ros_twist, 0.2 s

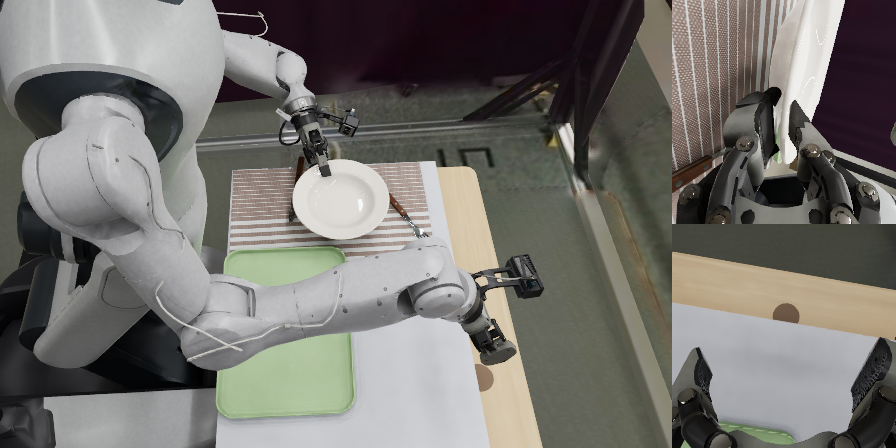R 554 -251 195, 56 8 -83, 16 -99 1, 121. L 292 218 75, 31 -84 -44, 15 -42 90, 6. Camera 244 -753 1202, 5 59 -81, 100 -6 1

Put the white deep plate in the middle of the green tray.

right_twist: {linear: {x: 0.000, y: 0.000, z: 0.000}, angular: {x: 0.00, y: 0.00, z: 0.00}}
right_gripper: {position: 0.121}
left_twist: {linear: {x: -0.034, y: -0.101, z: 0.001}, angular: {x: -0.02, y: 0.03, z: -0.13}}
left_gripper: {position: 0.000}
